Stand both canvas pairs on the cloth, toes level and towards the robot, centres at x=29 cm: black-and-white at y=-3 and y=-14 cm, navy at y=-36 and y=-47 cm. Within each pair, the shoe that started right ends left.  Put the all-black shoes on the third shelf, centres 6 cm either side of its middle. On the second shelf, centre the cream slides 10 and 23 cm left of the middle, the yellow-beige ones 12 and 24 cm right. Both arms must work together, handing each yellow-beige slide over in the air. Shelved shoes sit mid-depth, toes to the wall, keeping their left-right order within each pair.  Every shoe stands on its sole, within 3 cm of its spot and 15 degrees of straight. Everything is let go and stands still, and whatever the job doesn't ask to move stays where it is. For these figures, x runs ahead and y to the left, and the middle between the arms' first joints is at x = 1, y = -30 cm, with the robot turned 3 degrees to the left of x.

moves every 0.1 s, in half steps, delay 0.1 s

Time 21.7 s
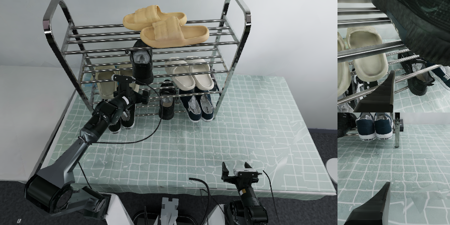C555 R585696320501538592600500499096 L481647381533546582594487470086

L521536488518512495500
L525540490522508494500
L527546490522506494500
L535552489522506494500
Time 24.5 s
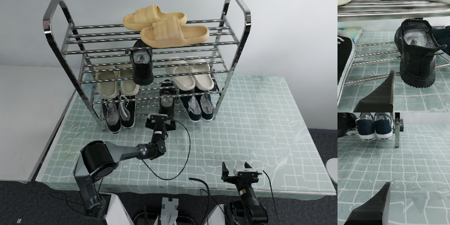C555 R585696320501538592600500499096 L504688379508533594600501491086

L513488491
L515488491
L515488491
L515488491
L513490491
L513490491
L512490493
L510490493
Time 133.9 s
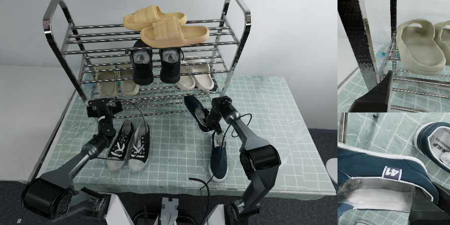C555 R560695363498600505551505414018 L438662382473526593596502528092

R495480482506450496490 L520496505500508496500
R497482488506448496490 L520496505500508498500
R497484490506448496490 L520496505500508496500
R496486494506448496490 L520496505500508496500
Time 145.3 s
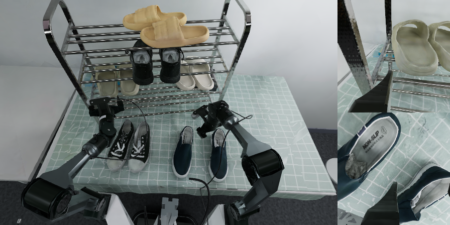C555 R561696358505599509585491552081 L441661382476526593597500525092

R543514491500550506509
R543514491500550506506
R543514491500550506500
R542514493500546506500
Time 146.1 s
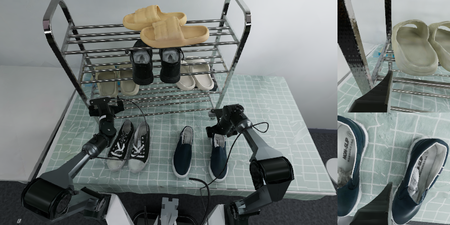C555 R573696353502600504600498509089 L441661382476526593597500525092

R520514503502522502500
R516514505502516502500
R516514505502516502500
R518514503502516500500
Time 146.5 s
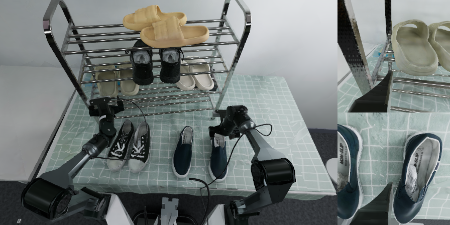C555 R575697352500600503600500500089 L441661382476526593597500525092

R518514503504516500500
R512512505504512500500
R509512507504506500500
R505512510
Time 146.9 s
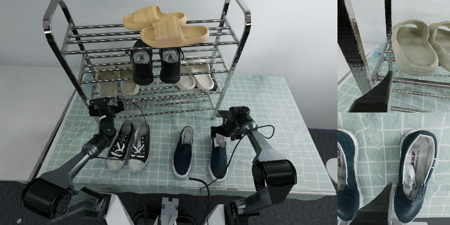C555 R577697351500600503600500494089 L441661382476526593597500525092

R505512510
R505512510
R507512510
R507512510
R504510506
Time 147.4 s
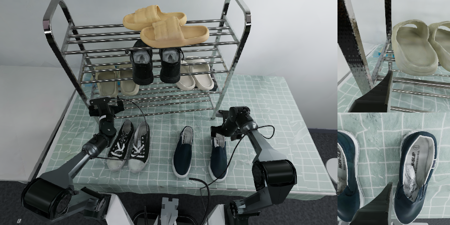C555 R577697352500600504600501493089 L441661382476526593597500525092

R504510504
R504510504
R504508506
R504508506
R504508506
R504508506
R504508506
R504508506
R504508504
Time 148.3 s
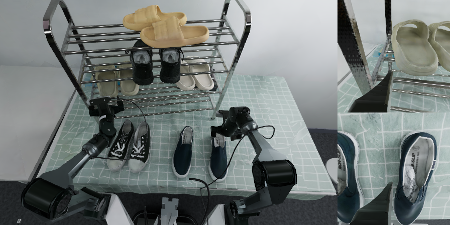C555 R577697352500600505600501493089 L441661382476526593597500525092

R504506502
R502506500
R502504500
R502504500
R502504500
R502504500
R502504500
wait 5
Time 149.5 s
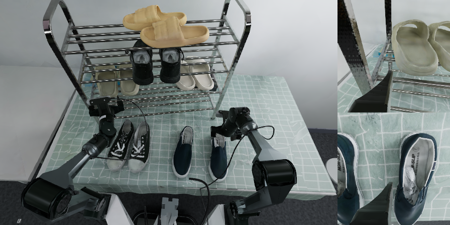C555 R577698352500600505600500492089 L441661382476526593597500525092

hold
R502520504
R505540508
R505552508
R505554508
R503550508
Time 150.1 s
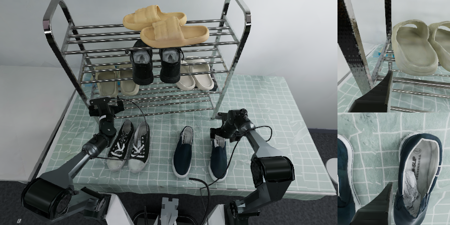C555 R578706353500600504600500492089 L441661382476526593597500525092

R501548508
R500548506
R500548506
R500546506
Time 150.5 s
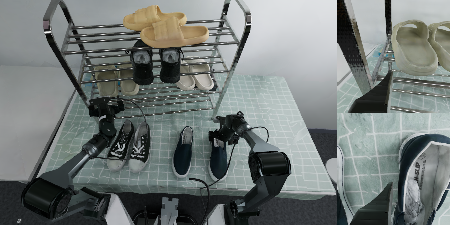C555 R578714354500600504600500491089 L441661382476526593597500525092

R498544506
R498528504
R498512502
R498502502500500500460
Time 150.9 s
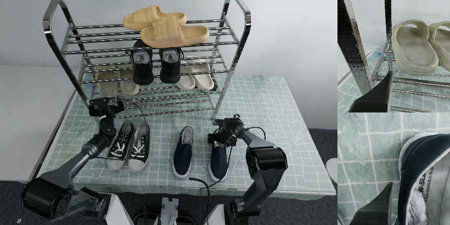C555 R578720354501600505600500491089 L441661382476526593597500525092

R498500500500500500460
R498498500500500500460
R498498500500498500460
R498498500500498500460
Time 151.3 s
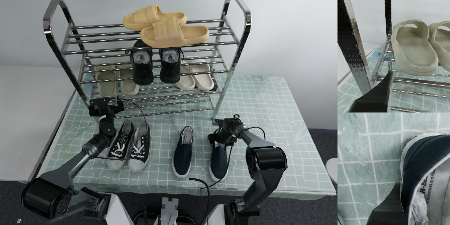C555 R578720354501600505600500491069 L441661382476526593597500525092

R498498500500498500460
R496484500
R492470501
R470468502
R446466508
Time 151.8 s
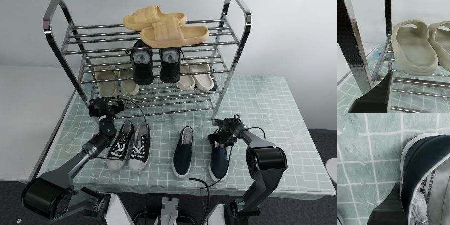C555 R578719354501600504600499491069 L441661382476526593597500525092

R430470509
R430476509502502502490
R440482506
R456486503
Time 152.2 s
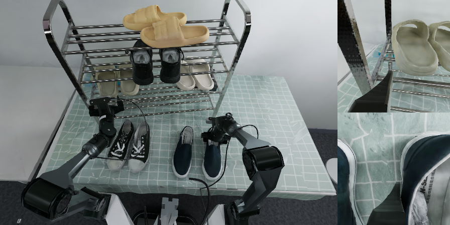C555 R567717356501600505600500490069 L441661382476526593597500525092

R468492504
R474498504
R476500504
R476500506
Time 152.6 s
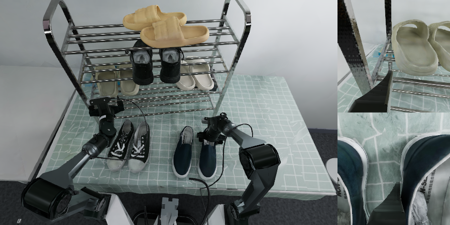C555 R564719355501600504599499490069 L441661382476526593597500525092

R483494509
R487494509
R487500511
R487504511
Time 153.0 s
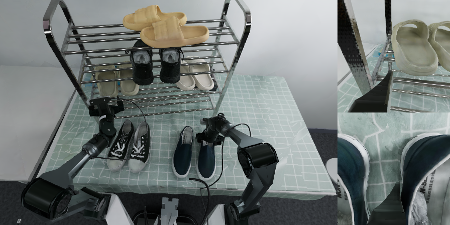C555 R563720355502600503599499489069 L441661382476526593597500525092

R487504511
R487502511
R487502511
R487502511
R487502511
R487502511
R487502511
R487502511
R487502511
R487502511
R487502511
R487500511
R487502511
R487502511
R489502509504498502520 L499506518500502500500
R491502509504498502520 L499510538500506500500
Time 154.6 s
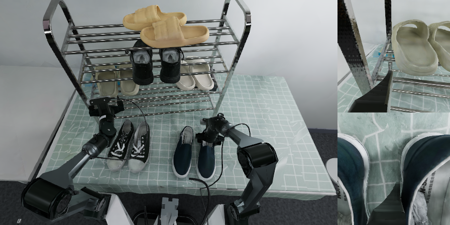C555 R563720355502600503599498489072 L441662383476527593597501524092

R492500507504498502516 L496514552
R500494500 L494514557
R504472494 L490514559
R503450492 L488514559
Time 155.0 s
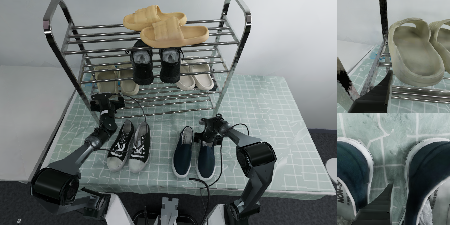C555 R561721356501600505600499490087 L440665392479527594598501522092

R503422488502500500500 L488512553
R503404484504500500500 L487510549
R503420484 L490506535
R503420488506500500500 L493502519
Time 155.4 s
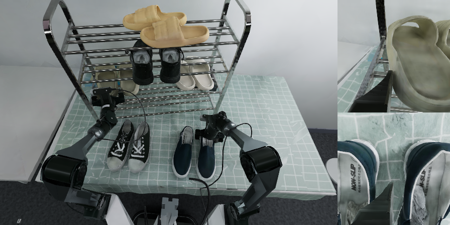C555 R561710357500600509600501490087 L438667400479527594598501522092

R503414490512498499500 L496500506
R503412492514496501500
R501414508524492504500 L498498502502500500495
R498418526533486508500 L498498502502500500495
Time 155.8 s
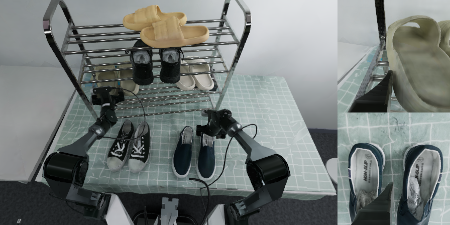C555 R560698357499598517600503492087 L438667401479527594598501522090

R493426541539482511500 L498498500502500500491
R486430555545480515500 L498498500500498500491
R482434561545480517500 L496498500500498500491
R482440559545482517500 L496498500500498500495
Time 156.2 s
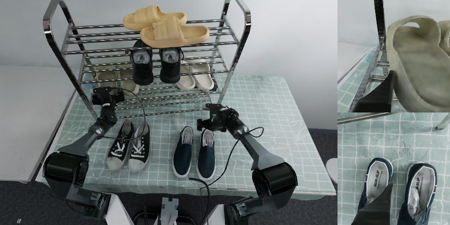C555 R558689366489592539599510504087 L438667401479527594598501521088

R480444558545482515500 L498498500502500500495
R480444558545482515500 L498498500502500500495
R478442558547484513506 L504498472500500500505
R476440558549484511506 L508498445
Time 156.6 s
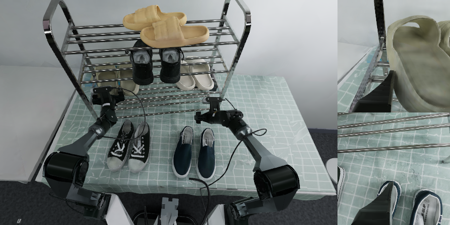C555 R553682377477578558597515518090 L438667401479527594598501521088

R472442556549488509505 L510496421
R470444554546492505500 L512494411500502500500
R477458538534496504500 L507494429
R472464534532498500500 L501494428500508498500
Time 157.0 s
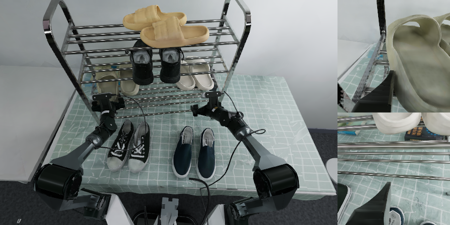C555 R549673387471559575595513527094 L441667389481528594598501519088

R466464535534498500500 L500494420500514498500
R468466530530498500500 L501494426500516500500
R470466532532500498500 L497494424500516500500
R470464534534502498500 L492494420500516500500
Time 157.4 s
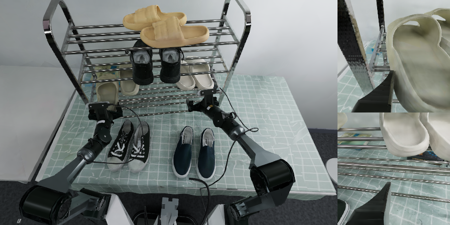C555 R543669393470546584595507530094 L441667377489530595599501511088

R472466530530502498500 L493494426500514498500
R476468526526502498500 L490494422500510498500
R480470524522502500500 L488496419500508498500
R483470519520500501500 L487496425500506500500
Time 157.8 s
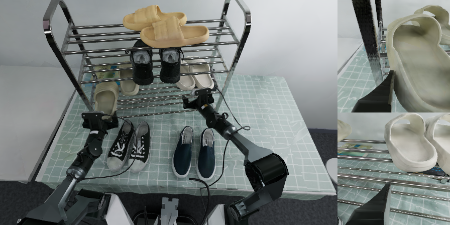C555 R538667398472534590596502529094 L440666364497531595600500504088

R491472511514500501500 L487506427492504501500
R496476504508500501500 L487512431484504501500
R500480500 L492514446484502501500
R500482500 L495522462476500500500
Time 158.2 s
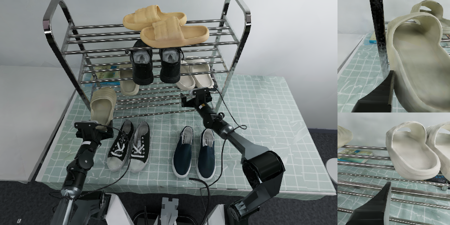C555 R537666399472529591596501529094 L438667353500536593600502500088

R500484500 L492524473470498496500
R502484500 L493530480464498497500
R502484500 L493532486460498497500
R502484500 L491536493458496497500
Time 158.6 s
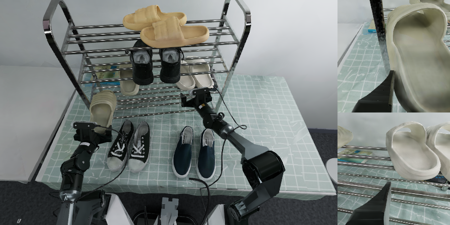C555 R537666399472529591596501529094 L438669350501550586600502498087

R502484500 L491538493456496497500
R502482500 L491538493458496497500
R502484500 L493534492460496495500
R500488498 L493528492470496496500
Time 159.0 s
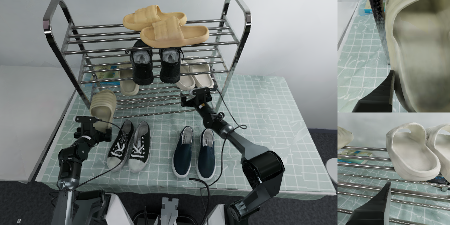C555 R537665399472529591596501529094 L437673349501568573600502497087

R500490498 L495526492470494496500
R502490498 L495528492464494497500
R502490498 L495526492464494497500
R502490498 L497524492468494498500
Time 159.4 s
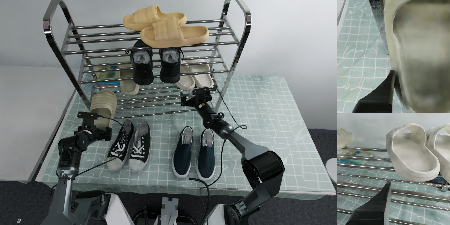C555 R537665399472529592596501529094 L437676349501580560600501497087

R502490498 L497518492480494497500
R502490498 L495514492488492497500
R502490498 L498510494494494498500
R502490498 L498508496496494498500
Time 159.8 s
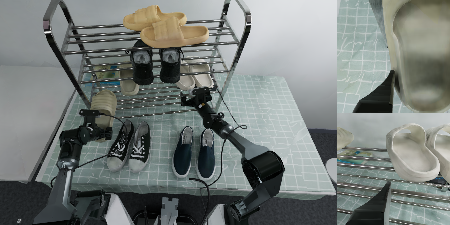C555 R537665399472529592596501529094 L437677349501584555600501497086

R502490498 L498506496496494498500
R502490498 L496506496496494498500
R500490498 L496506496496494498500
R500490498 L496506496496496498500
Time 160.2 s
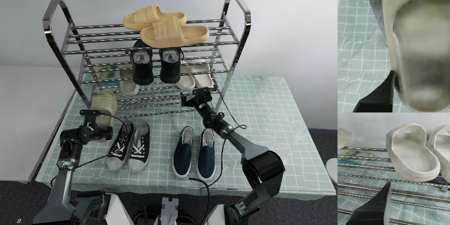C555 R537665399472529592596501529094 L437677349500584554600502497086

R502490498 L498506496496496498500
R502492498 L498506496498496498500
R502492498 L496506496498494498500
R502492498 L496506496498494498500
R500492498 L498508496498496498500
R493496517502502500500 L496508496496496498500
R484498535504504500500 L496508496496496498500
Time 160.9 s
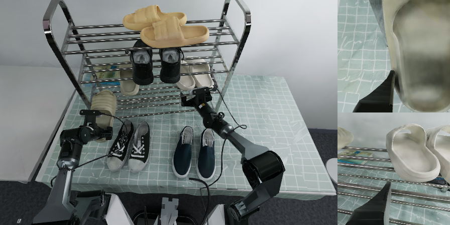C555 R537664400472528592596500529094 L437677349500584554600501497086

R483502547 L496508496498496498500
R483508549 L496506496
R487508547 L496506496
R489506545 L496508496496496498500
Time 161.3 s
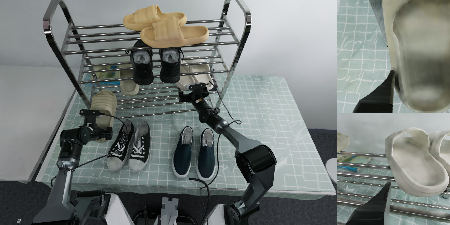C555 R533665408473526593596499528094 L437677349500584554600501497086

R491506543 L496508496496496498500
R493510543 L496506496
R500510526 L496506496
R501510512 L496506496
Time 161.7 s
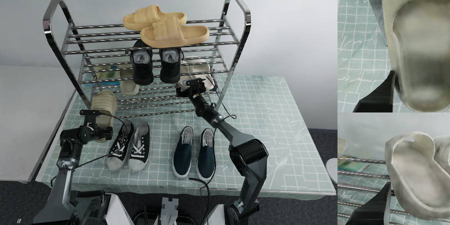C555 R531665415473525593596499528094 L437677349500584554600501497086

R504510504496500500460 L496506498
R504510502496500500460 L496506498
R504508502496500500460 L496506498
R504508502496500500460 L496504498
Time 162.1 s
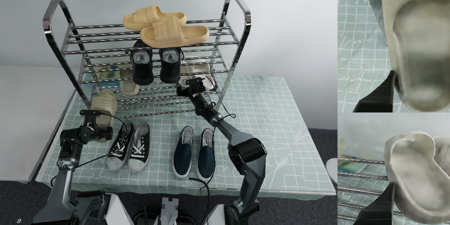C555 R531665415473525593596499528085 L437677349500585553600501497086

R504508500498500500460 L496504498
R499504486 L496504498
R494500470498504502490 L496504498
R489498457 L496504498
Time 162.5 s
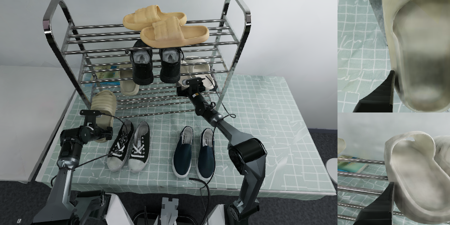C555 R531665414474525593596499527085 L437678349500585553600501497086

R487496453500506502490 L496504498
R487492457 L496502498
R489490465 L496502498
R494490470502504502490 L496502498
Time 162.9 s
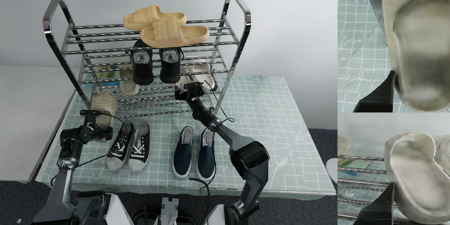C555 R529665408476525594597500525085 L437678348500585553600501497086

R496488474 L498502498
R496488478
R498486478
R499484480
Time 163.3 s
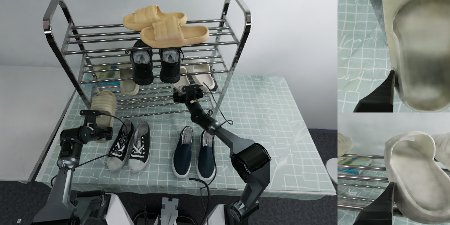C555 R528665405477525594597500524085 L437678348500585553600501498086

R499484480504504502490
R501484486
R503484490
R506484494
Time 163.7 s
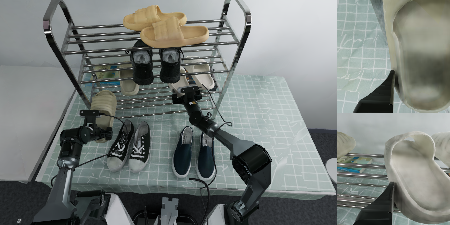C555 R527665403478524594597500523085 L437678348500585553600501498086

R506484496 L498500500502498500505
R506484496
R506484496
R506484496
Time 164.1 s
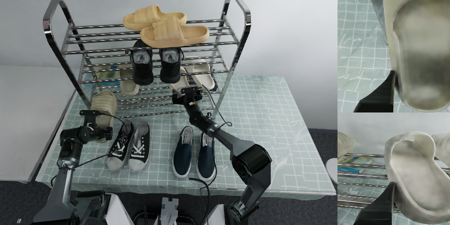C555 R527665403478524594597500523085 L437678348500585552600501499085

R506484496
R506484496
R504486496
R502490498
hold
